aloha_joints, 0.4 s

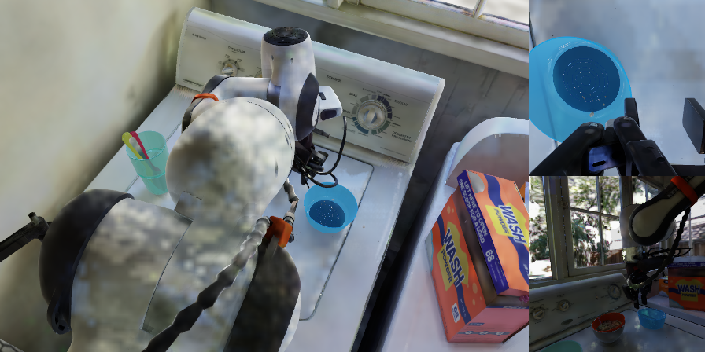R joints -8 30 18 -95 -19 123 21, 676 60 125, 2 -11 -99, 7 99 -11, 34. Camera 112 -155 908, 54 28 -79, 46 -89 0
[-0.148, 0.519, 0.316, -1.659, -0.331, 2.150, 0.370, 0.41]

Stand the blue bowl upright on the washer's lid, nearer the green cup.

[-0.120, 0.577, 0.294, -1.582, -0.391, 2.097, 0.323, 0.40]
